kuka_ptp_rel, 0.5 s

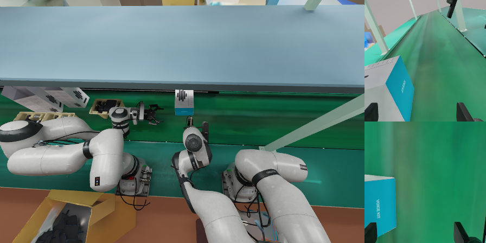R joints -6 -63 98 -162 76 151 110, 254 -16 140, 55 2 -83, -83 -4 -55, 89. L joints -81 -73 120 -155 -4 151 142, 365 177 106, 11 -97 -23, -95 -3 -31, 89. Camera -100 -1 923, 46 4 -89, 5 -100 -2

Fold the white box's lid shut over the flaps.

END
